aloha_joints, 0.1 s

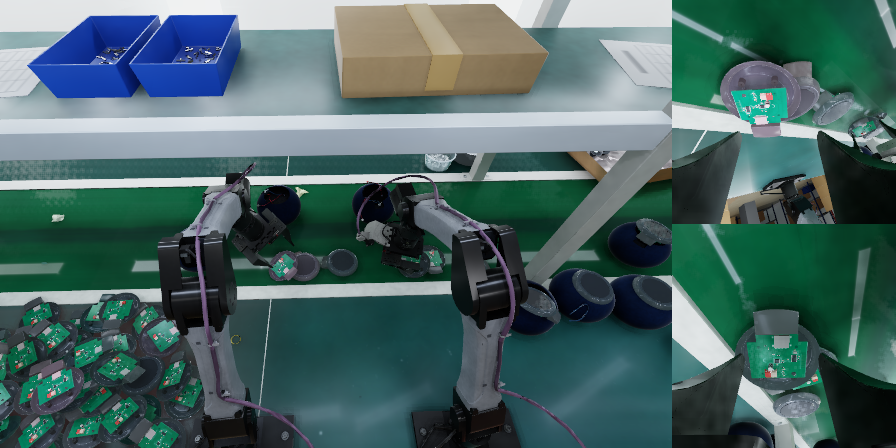R joints 10 119 90 -52 -2 -66, 411 -182 32, 13 5 -99, 96 -24 12, 77. L joints 4 119 96 -58 20 -37, 410 181 79, 17 -33 -93, 61 -70 36, 77. Camera -83 44 799, 63 -2 -77, -3 -100 0
[0.069, 2.077, 1.673, -1.006, 0.353, -0.654, 0.89, 0.179, 2.084, 1.564, -0.907, -0.031, -1.145, 0.89]

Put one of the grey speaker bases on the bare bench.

[0.069, 2.077, 1.673, -1.006, 0.353, -0.654, 0.89, 0.180, 2.084, 1.550, -0.904, -0.030, -1.135, 0.89]
